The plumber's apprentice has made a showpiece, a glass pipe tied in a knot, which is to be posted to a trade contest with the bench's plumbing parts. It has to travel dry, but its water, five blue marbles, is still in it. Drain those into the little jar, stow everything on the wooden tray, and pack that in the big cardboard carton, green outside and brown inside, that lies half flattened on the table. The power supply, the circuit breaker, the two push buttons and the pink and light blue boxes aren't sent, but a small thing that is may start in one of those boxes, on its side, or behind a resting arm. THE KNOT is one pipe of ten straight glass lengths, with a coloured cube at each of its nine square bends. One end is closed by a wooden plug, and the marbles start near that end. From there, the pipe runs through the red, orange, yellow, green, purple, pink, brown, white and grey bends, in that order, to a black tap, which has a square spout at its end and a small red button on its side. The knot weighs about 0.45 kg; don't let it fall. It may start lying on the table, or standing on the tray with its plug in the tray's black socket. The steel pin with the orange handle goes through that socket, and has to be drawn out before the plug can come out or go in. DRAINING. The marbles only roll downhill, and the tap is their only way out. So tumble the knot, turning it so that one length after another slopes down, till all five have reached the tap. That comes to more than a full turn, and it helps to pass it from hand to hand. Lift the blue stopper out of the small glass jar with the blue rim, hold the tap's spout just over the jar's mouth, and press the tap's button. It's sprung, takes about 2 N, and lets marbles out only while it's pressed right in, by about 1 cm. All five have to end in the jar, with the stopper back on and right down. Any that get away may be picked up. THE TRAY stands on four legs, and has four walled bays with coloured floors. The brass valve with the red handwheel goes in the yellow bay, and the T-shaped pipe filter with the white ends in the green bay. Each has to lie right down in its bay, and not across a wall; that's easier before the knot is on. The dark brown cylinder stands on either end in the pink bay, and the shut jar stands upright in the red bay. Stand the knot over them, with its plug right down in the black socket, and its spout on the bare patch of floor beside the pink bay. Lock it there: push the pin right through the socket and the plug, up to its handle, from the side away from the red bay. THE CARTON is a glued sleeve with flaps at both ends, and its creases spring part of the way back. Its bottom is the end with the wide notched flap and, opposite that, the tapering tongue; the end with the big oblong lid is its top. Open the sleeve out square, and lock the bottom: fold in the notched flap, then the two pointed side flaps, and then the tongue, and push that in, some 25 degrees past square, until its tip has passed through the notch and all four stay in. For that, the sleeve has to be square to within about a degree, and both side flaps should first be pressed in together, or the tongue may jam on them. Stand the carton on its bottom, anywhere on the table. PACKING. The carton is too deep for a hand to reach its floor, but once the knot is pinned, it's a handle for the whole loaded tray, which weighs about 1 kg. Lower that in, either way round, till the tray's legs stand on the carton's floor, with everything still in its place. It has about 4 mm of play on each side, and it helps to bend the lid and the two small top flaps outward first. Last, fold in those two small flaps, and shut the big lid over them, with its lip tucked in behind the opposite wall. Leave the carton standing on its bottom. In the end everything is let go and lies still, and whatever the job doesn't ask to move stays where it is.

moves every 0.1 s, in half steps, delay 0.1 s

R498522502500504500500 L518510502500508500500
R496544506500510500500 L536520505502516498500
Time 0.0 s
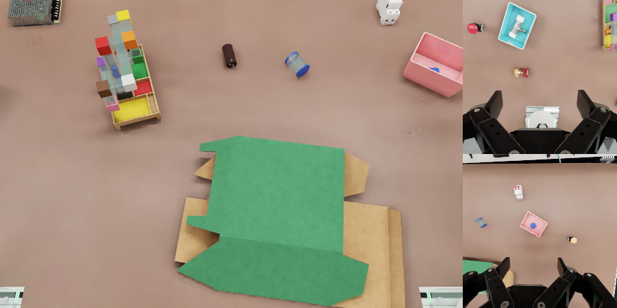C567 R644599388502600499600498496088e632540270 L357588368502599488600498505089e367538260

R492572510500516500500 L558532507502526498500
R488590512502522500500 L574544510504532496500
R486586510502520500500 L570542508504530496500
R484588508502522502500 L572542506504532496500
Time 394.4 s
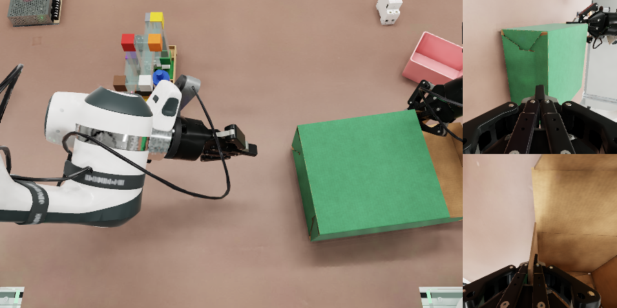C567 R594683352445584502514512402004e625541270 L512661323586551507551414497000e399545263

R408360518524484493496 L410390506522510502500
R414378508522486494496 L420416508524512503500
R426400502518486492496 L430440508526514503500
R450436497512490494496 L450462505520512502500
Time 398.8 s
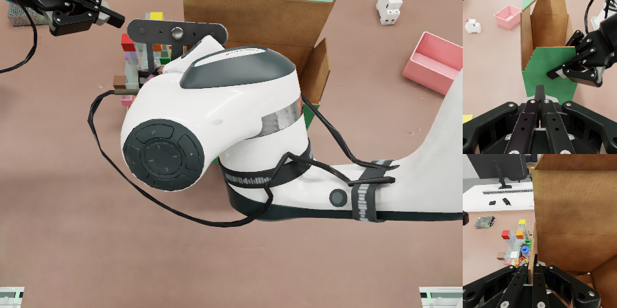C567 R480635347494565575600506502004e592549265 L460612353581558499499499400000e363536248

R482556504504500492496 L500490498
R490554508500502494496 L502498498
R496550508500502494496 L504504496
R498546508 L502506498
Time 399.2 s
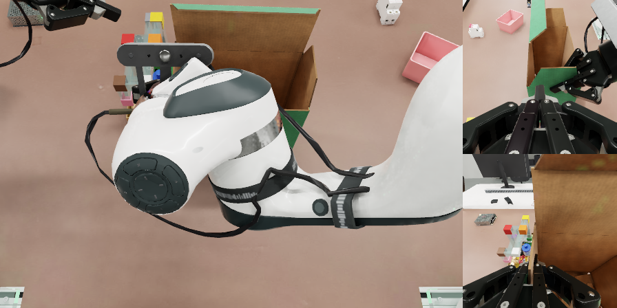C567 R478641347495564577600504504004e588551266 L460610353582557499499501400000e362536247

R498540506 L502506498
R498538504 L500506500
R498538504 L500506500
R498540504 L500506500
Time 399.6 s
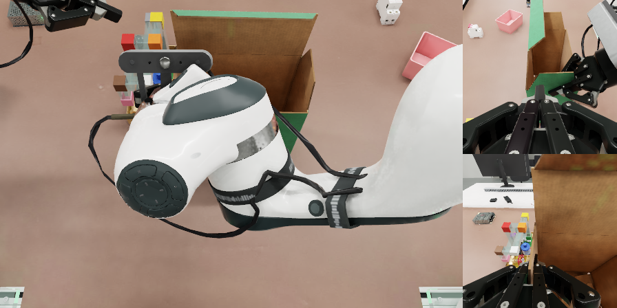C567 R478644347495563577600503504004e587552267 L460610353582558499498501400000e362536247

R498536504 L500504502
R498536504
R498536504
R498532504
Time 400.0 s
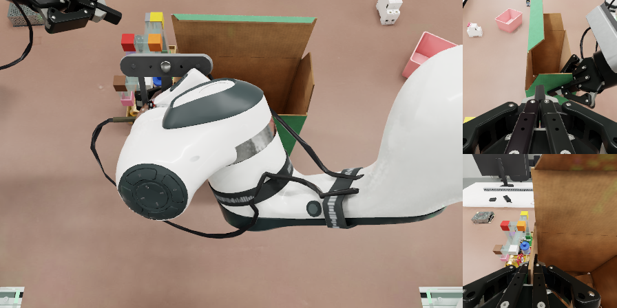C567 R478646347495563577600503503004e586553267 L460610353582558499499500400000e362536247

R498530502
R498526502
R498524502
R498524502
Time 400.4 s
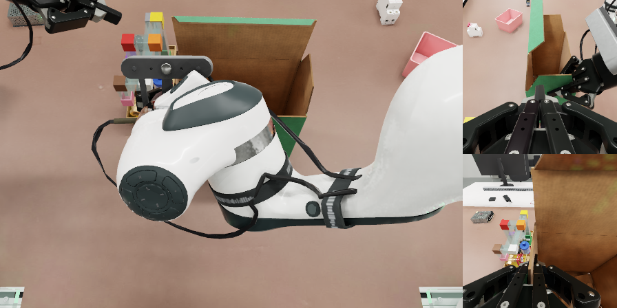C567 R478647347496563577600503503004e586553268 L460610353582558499499500400000e362536247

R498524504
R496522504
R496516504
R496508502
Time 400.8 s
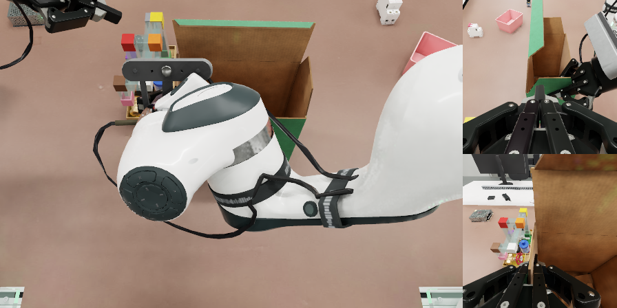C567 R478649348496564577600503503004e585554268 L460610353582557499499500400000e362536247

R500504500
hold
R504502498
R504502498
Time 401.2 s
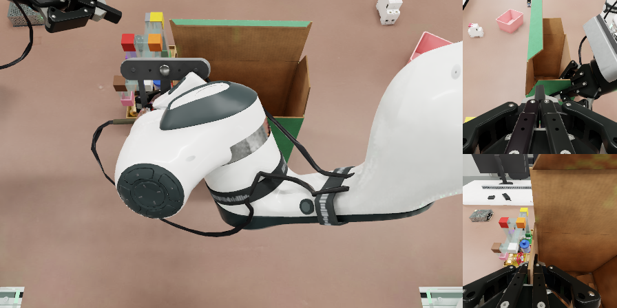C567 R477649348496564577600503503004e584555269 L460610353582557499499500400000e362536247

R504502498
R504502498
R504502498
R504502498
R504502500
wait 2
R502502500 L520518498500502496500
R500502500 L536538497500502492500
R498502498 L556560493500502490500
L566576491498502492500
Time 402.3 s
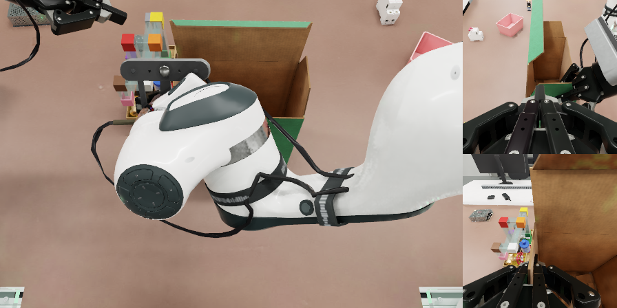C567 R478649348496564577600503503004e584555269 L464613353584554499499501400000e365537250

R496502498 L562572491498502494500
R496502498 L568560495
R496502498 L574548498500502496500
R496502498 L576530508
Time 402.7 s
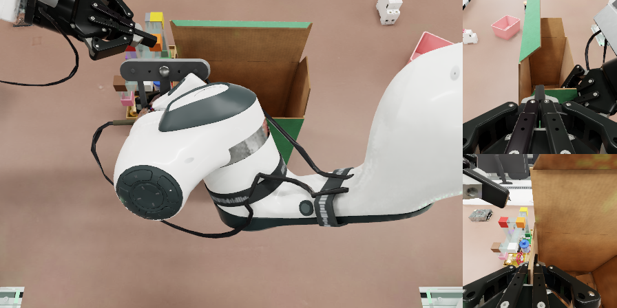C567 R478649348496564577600503503004e584555269 L474624351586551498498500400000e371537255

R496502500 L578520516502500500500
R496502500 L559510539502500508500
R496502500 L545504557502500512500
L526500575500500512500
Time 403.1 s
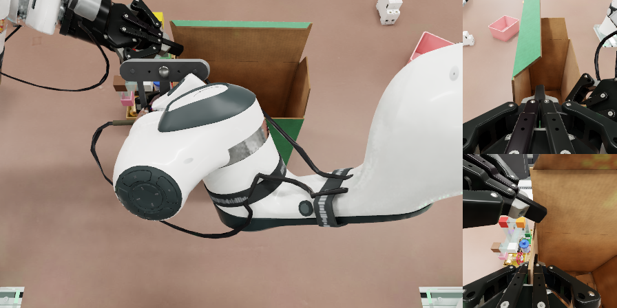C567 R478649348497564577600502502004e584555269 L483627353585552499498502400000e378538260

L514504582498500514500
R496502498 L504514586496500514500
R496502498 L502522584496502512500
R496502496 L500524574494502510500
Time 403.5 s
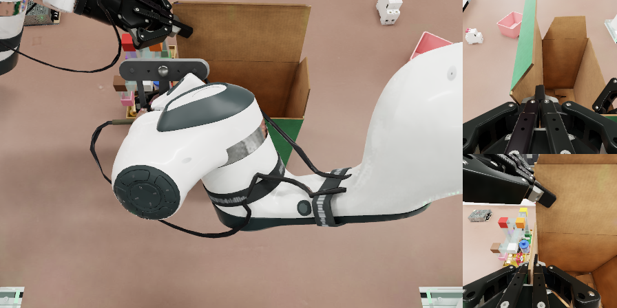C567 R477649348497564577600502502004e584555269 L485628364583555501499503400000e384541266

R498502496 L499524564494502508500
R498502496 L493508526494502510500
R498502496 L488490492494502514500
R498502496500498500522 L481470458496502518500
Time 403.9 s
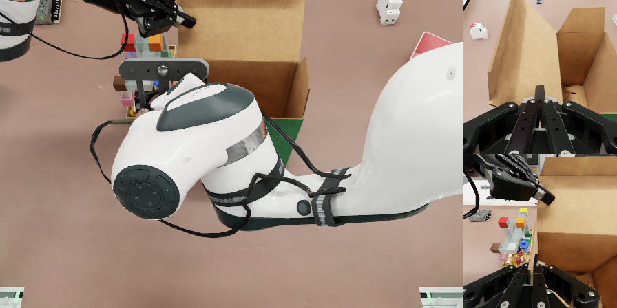C567 R477649348497564577600502502004e584555269 L485632370582557500499502400000e388543270

R498502496500498502522 L475456433496502520500
R498492486500498502522 L472446423496500520500
R502478478502500500511 L466448413496498518500
R507456464 L468462429496498514500
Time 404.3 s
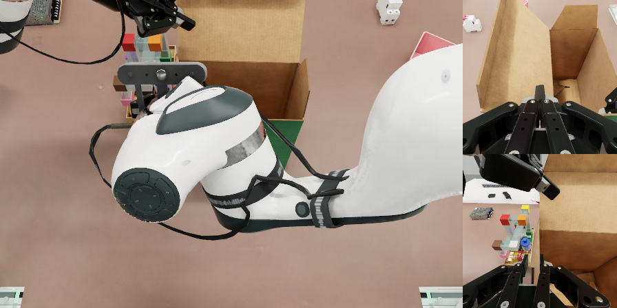C567 R476651346496565576600502504026e583555269 L485627364577564499497502400000e385541266

R511438450 L469476447498498510500
R517420436 L473490465498498508500
R524408428 L476498477496498508500
R529416437 L480500482496498506500
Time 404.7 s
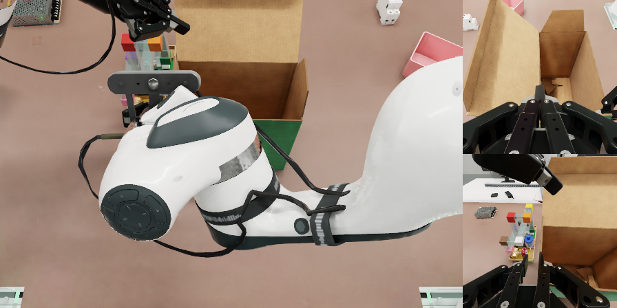C567 R474646338495565576600503504025e585554266 L483625359576565499497502400000e380539262

R533420439 L482496484496498506500
R537424443 L484494484
R557432461504504498500 L488492488
R577436476504508496500 L492492492
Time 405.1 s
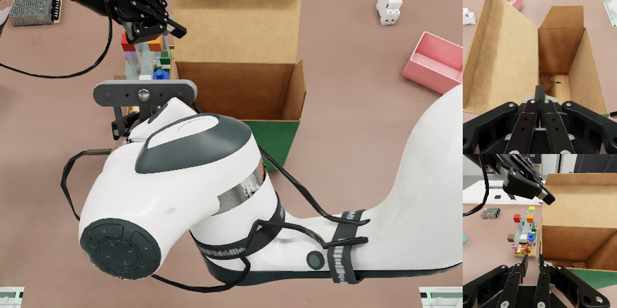C567 R474637329495565576600503504025e589550261 L481625358574567499498500400000e379539261

R600440494504508496500 L496496496
R618444505504510494500
R614450508504508496500 L500504502
R622456519504506496474 L502504504
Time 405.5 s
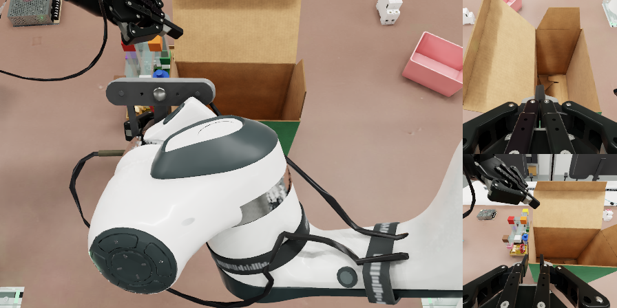C567 R484633328499565576600501500025e595546258 L481624357574567499498500400000e378538259

R625462525504504496474 L502504504
R627468527504504498475 L502502506
R627474531502502500489 L502502506
R627478531 L502502506
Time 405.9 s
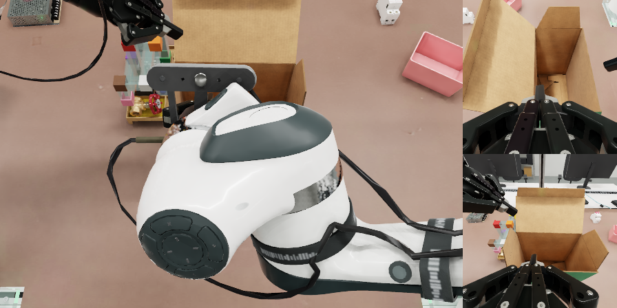C567 R497630332502565576600500498000e605541256 L481624357574567499498500400000e378538259

R625480531 L504502504
R623488533 L510510484500502506500
R621494537 L519518464502502512500
R599494530506498500500 L519518460500500514500
